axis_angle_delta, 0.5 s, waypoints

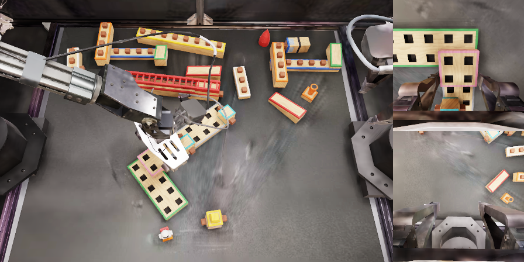R -4 -278 287, -1 31 -95, 100 2 -1, 54. L -1 88 27, -2 4 -100, 78 63 1, 63. Camera -254 2 729, 41 0 -91, 1 -100 0

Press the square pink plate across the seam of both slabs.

right position: 0.0 0.0 0.0; rotation: -0.77 0.43 0.47 0.1; gripper: 5.3
left position: 0.0 0.0 -0.1; gripper: 6.8
